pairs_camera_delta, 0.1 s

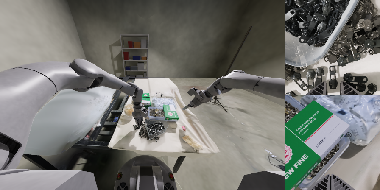R 378 128 732, -29 56 77, 81 -29 51, 0. L -28 272 741, 4 88 47, -67 38 -64, 18. Base. Camera 621, 0 -87 -50

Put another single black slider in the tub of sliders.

R: position x=+0 y=+0 z=+0 rotation rx=+0.0 ry=+0.0 rz=-0.1 | L: position x=+1 y=+1 z=-1 rotation rx=+0.0 ry=-0.2 rz=+0.0 grip=-18 | base forward=+0 left=+0 turn_left=+0.0
